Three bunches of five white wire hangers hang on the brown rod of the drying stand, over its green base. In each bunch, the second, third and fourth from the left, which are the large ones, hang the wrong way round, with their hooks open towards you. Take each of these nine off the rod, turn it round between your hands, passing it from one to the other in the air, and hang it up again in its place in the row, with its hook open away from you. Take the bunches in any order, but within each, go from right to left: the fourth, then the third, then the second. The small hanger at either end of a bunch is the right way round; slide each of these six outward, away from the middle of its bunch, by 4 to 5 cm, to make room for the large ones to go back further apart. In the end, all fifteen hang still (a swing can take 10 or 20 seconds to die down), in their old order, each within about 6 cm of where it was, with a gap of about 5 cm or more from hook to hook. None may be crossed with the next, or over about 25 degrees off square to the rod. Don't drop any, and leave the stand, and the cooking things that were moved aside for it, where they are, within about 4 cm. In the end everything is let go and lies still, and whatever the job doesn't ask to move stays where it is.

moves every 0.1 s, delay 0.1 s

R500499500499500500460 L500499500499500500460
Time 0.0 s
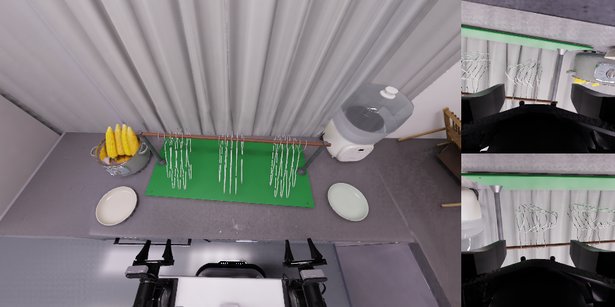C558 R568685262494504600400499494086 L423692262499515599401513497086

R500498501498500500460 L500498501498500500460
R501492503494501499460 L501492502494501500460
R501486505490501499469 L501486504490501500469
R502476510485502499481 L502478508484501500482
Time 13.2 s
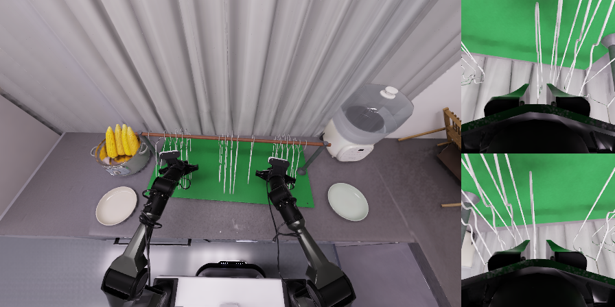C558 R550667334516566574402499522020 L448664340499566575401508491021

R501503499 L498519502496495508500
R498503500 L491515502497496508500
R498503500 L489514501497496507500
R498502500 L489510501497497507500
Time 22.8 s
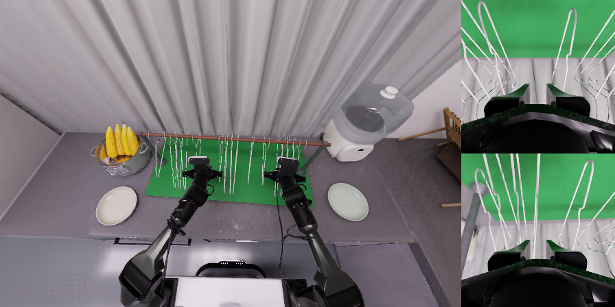C558 R562662332516565574402504518020 L474663337497557582400495500021

R553499494500502493500 L534512503504503498500
R547500495500502494500 L526512503502503497500
R530507499500501500500 L516509503
R515514502500500506500 L509503502501501499500
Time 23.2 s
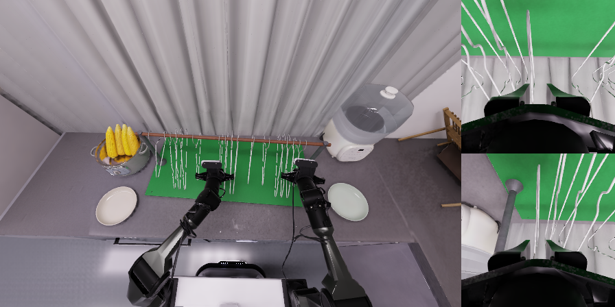C558 R580662330524564573403511522020 L485668337503555583400500504021

R501516504500499509500 L503501501
R493515505500499510500 L500498501
R490512505500499508500 L499497501
R491510505499499506500 L498497501
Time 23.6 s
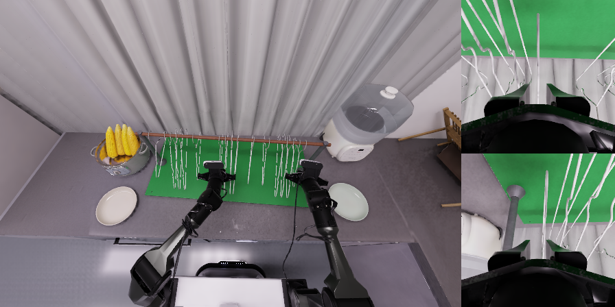C558 R580665330519565573403503522020 L486669338504555583400501504021

R493509504499499504500 L498497501
R494508504499499503500 L498497501
R495506503 L499497501
R495506503 L499497501
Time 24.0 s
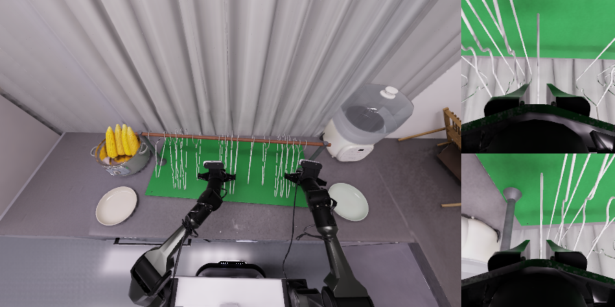C558 R580666331518566573403502522020 L486669338504555583400500504021

R495505503 L498498501
R495505503 L498499500
R496505503 L498500500
R497503502
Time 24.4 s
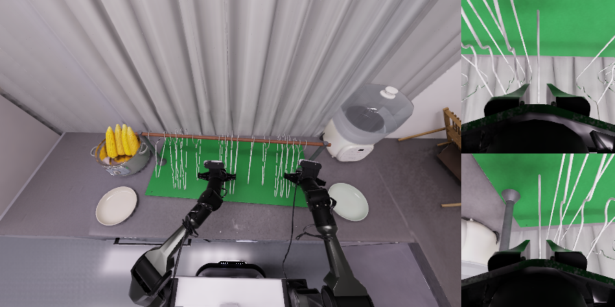C558 R579667331517567572403500522020 L486668338504554584400500504021

R498501501
hold
hold
hold
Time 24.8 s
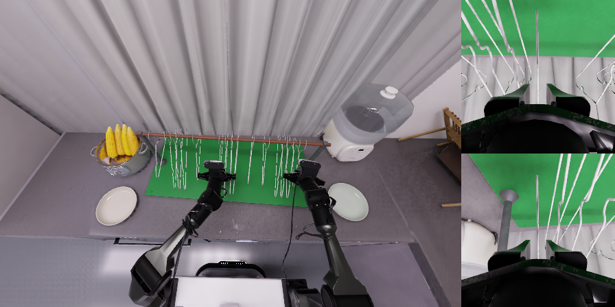C558 R579668332516567573402500522020 L486668338503555584400500504021

R499503502 L500502502
R499505503501499500500 L500504504501500499500
R500510506 L500509507
R502514509 L501514510501501499500
R505518512 L501522513
R507520513 L501526515
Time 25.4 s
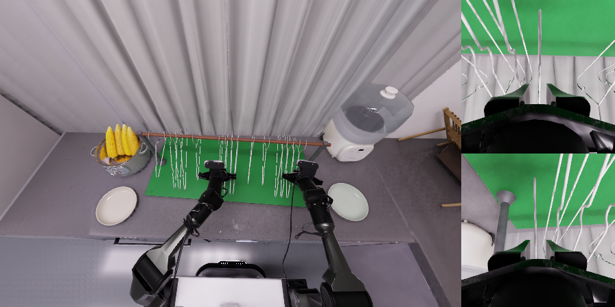C558 R579672334515566573402500520020 L487671340504553584400500505021

R507519512 L499526515
R506517511 L499524513
R504511508 L499518509
R504506505 L498513507
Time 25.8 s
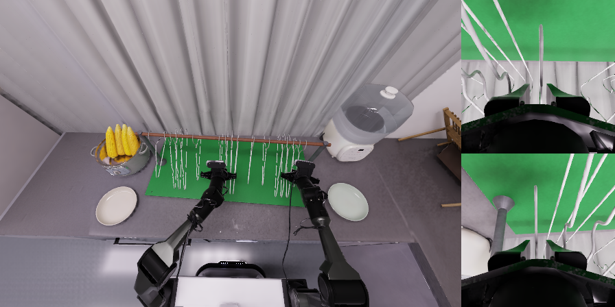C558 R580679338515567573402500520020 L487678344504554584400500505021

R504501502 L498507504
R504497501 L497504502
R503496500501502500479 L497502501499500500479
R503496500501502500480 L497502501499500500479
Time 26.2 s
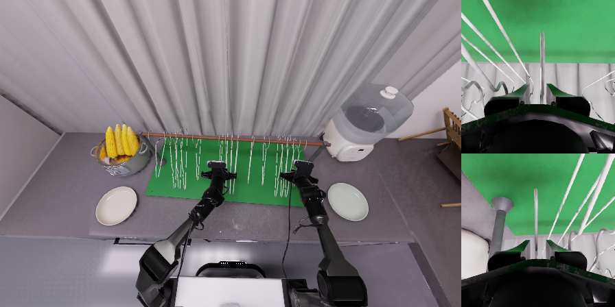C558 R580680338515567573402500520014 L488679345504553584400500505015

R503496500501502500492 L497502501500500500492
R502496500 L497502500
R501496500 L497502500
R501496500 L497502500
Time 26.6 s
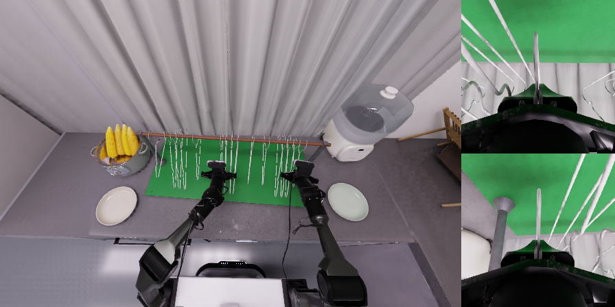C558 R580680338516567573402500521001 L488679345505553585400500506002

R500494499 L497499499499499500499
R500491498500499500499 L496496498498499501499
R500487498 L494491498
R500483498500497500499 L490487497498497500499
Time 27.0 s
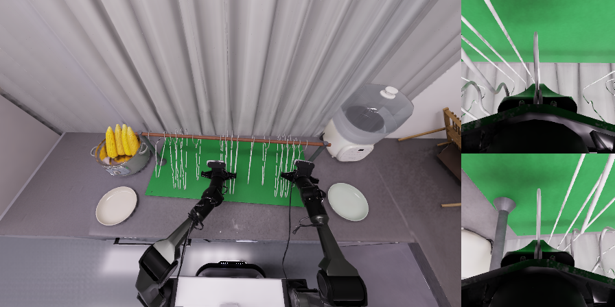C558 R580680338516567572402500521001 L487679345505554584400499506002

R508482497 L482487498499494499499
R515483495501497500499 L474487498500492498499
R521487494501497500499 L475488499501493498499
R523492495502497500499 L478490499502495498499
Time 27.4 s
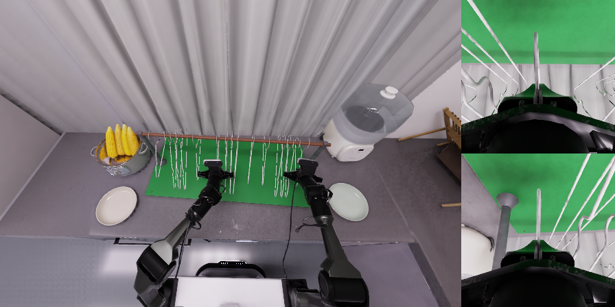C558 R583677338514568572402500519001 L482678344500556583400499501002

R521494496502498500499 L485493499502496499499
R517495497 L490494499502498499499
R512496498 L496493500
R507497498 L499492500
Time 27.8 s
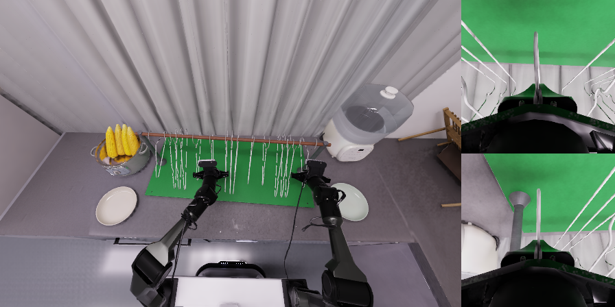C558 R591676336513568572401501517001 L476678344497556583400499496002

R503496499 L501491500
R500495500 L501491500
R499495500 L501491500
R499495500 L501493500
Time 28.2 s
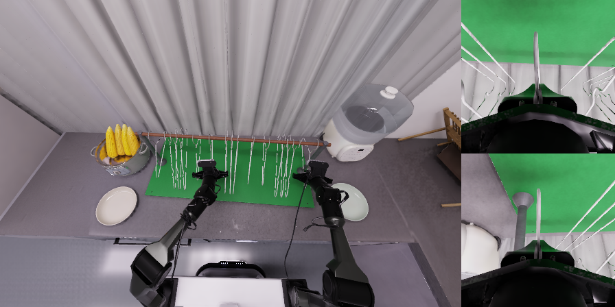C558 R592677336513568572401501517001 L476677344497555583400500497002

R499494500 L501496500
R499495500 L501498500
R499497500
hold
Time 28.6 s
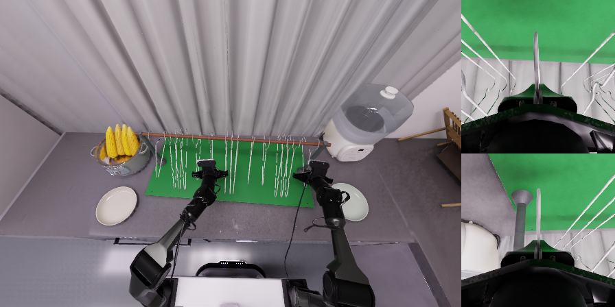C558 R592675336512566574401500517001 L476676344498554584400500497002

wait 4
R501500500 L498500501500499500499
L496500502
R501501500 L496500502
R501502501 L497501502
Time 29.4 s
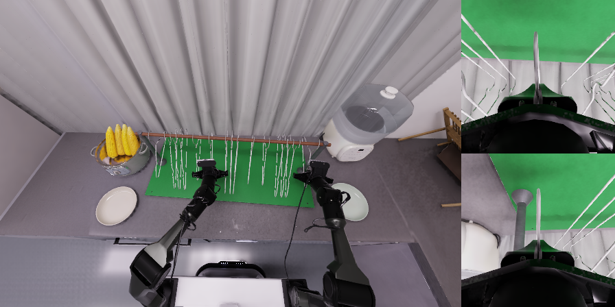C558 R592675336512566574401500517001 L476676344497554584400500497002

R500506501499500500499 L498503501
R501509502498500500500 L499505502499499501499
R501512503497500501499 L500507502
R500515504496500501499 L500509502
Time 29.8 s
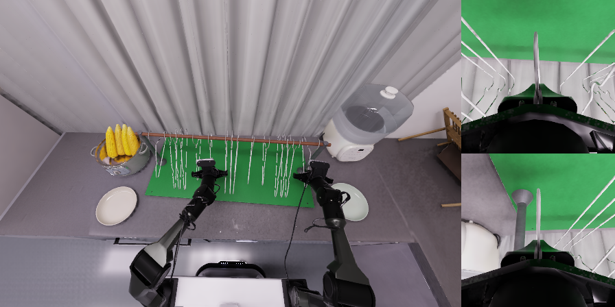C558 R592676336512567574401500517001 L476676345497554584400500496002

R500513503497500501499 L500508502
R500508502 L500508502
R500505501499500501514 L500507501498500501514
R500504501499500500513 L500507501499500501512
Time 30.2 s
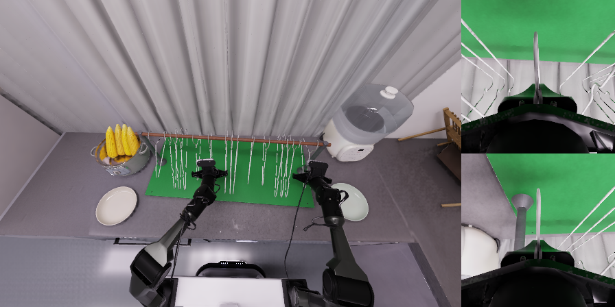C558 R592678336512568572401500517004 L476676345497554584400500496005

R500504501499500500509 L500506501499500502508
R500504501 L500507501
R500504501 L500506501
R500504500 L499505501
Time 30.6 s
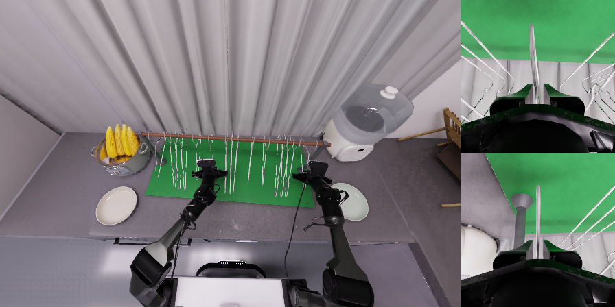C558 R592679337512568572401500517013 L476677345496554584400500496013

R499500499 L499501499
R499497498 L499497498
R499491494 L500490494
R498484490 L499483490
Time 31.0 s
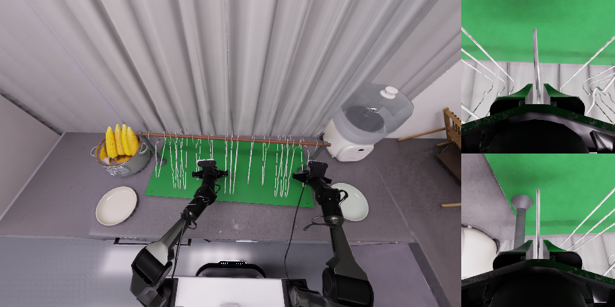C558 R592679337512569572401500517013 L475678345496555584400498496013

R496472484 L501470482500499497500
R496462480 L505459474501500494500
R493458478503500498508 L514450462502500485508
R490458477504501497508 L521448453502500477508
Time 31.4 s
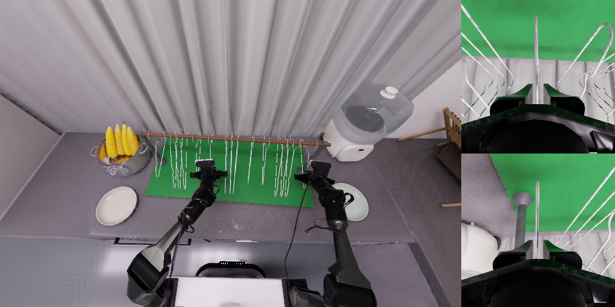C558 R592672333512568572401500516015 L475670341497555584400501495015

R482470480503502497500 L528447443501499469500
R476482483501503498500 L530451437499499464500
R470495486500503500500 L532453433497501462500
R469506488498504501500 L533453432496503461500
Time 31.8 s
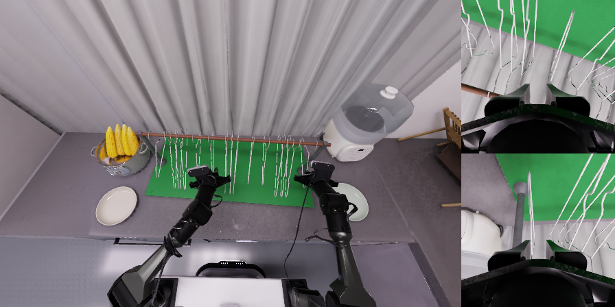C558 R585661327515564575402501519020 L484648320515549586407538495021

R468510488498504501500 L532452431495506462539
R469510488498505500500 L531451431495507462539
R474516490497504499500 L528452432494509464525
R479523494495504499500 L527453433494510466506
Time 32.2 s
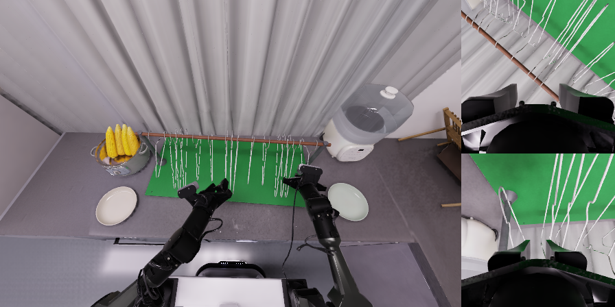C558 R572663324516565574402499522020 L492629298538539584431572497059

R489529500495502499500 L523457440494511470500
R497533505496502498500 L520459445494511473500
R502534510497501497500 L516468458495510480500
R503532512499500497500 L514476467495509484500
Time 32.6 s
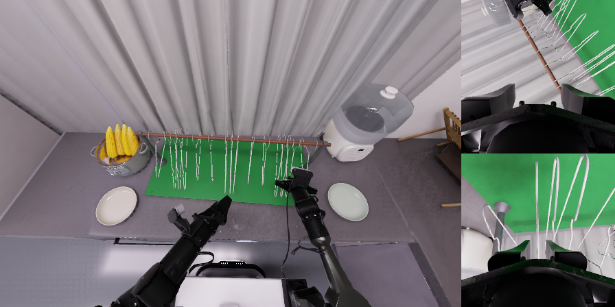C558 R569671324517567572403498524020 L495614279556528578456590499060

R503526511 L513487479497507490500
R504521510 L514494486497505493500
R506516507499500497500 L515499493498504497500
R506512505499500497500 L516502497499503499500
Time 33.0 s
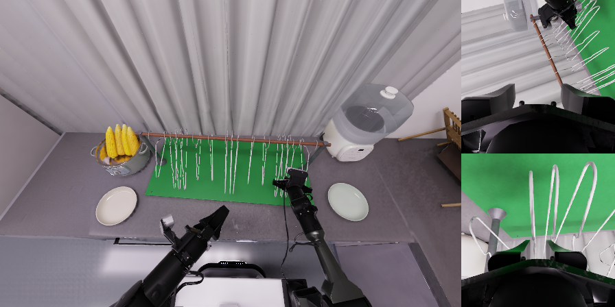C558 R569677328516567573403497524020 L495610273561525575465594498060

R506509502499500497500 L516503500500503500500
R505507501498500497500 L516503500500503500500
R505507500498501497500 L515503501
R505506499498501496500 L516503501500503500500
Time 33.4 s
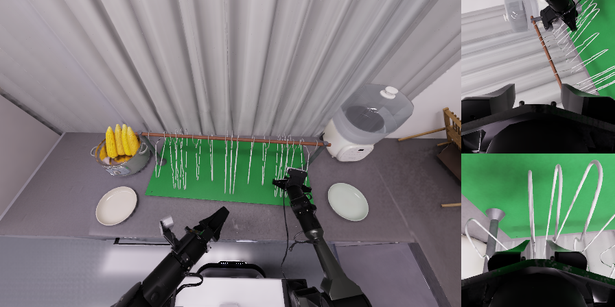C558 R569678328515566573403497523020 L495609273561525575465594498060

R505506499498501497500 L515503501
R505505499498500497500 L513503500
R504505499498500497500 L509502500
R503504498 L504500499
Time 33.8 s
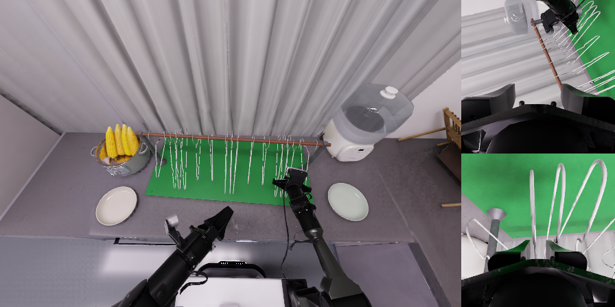C558 R569679329516566573403498524020 L498610273562525574464593498060

R503503498
R502502498
hold
hold
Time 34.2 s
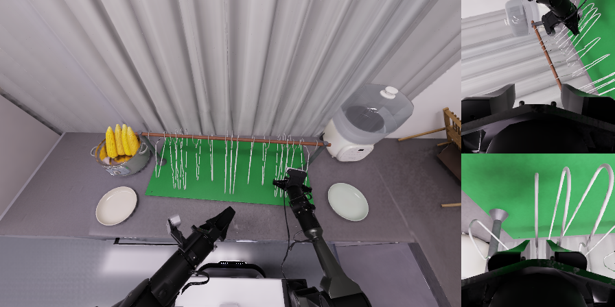C558 R570679328518567572403500524020 L499610273563525574465593498060

hold
hold
R500500500500500500480
R500500500500500500480
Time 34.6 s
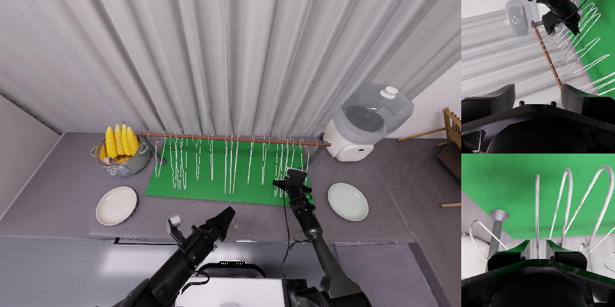C558 R570680328518567572403500524008 L499610273563525574465593498060

R500500500500500500492
hold
hold
hold
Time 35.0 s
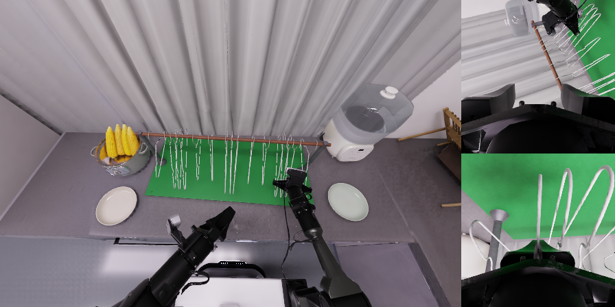C558 R570680328518567572403500524002 L499610273563525574465593498060

R499496501501499500499
R499491502
R499484502501498501499
R500478503
R503472506501497501499
R506469509501496501499
R509469510500496501499
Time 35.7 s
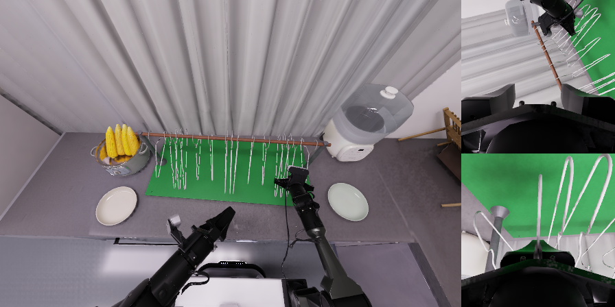C558 R571675329516568571402500522002 L499610273563525574465593498060

R510470510499496502499
R509475511498496502499
R508479512497496502499
R506492514496497502499
